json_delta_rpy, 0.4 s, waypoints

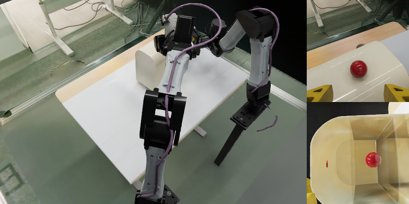R 405 -261 150, 44 90 1, -1 1 -100, 78. L 378 -116 278, 82 -38 -44, -43 -90 -1, 43. Camera -109 401 816, 44 -41 -80, -68 -73 0

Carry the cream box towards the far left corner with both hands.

{"right": {"position": {"x": 2.3, "y": -6.7, "z": 64.2}, "rotation": {"roll": 0.5, "pitch": 0.6, "yaw": 0.6}}, "left": {"position": {"x": 4.7, "y": -10.4, "z": -6.8}, "rotation": {"roll": -0.1, "pitch": 0.5, "yaw": 0.5}, "grip": 0.45}}
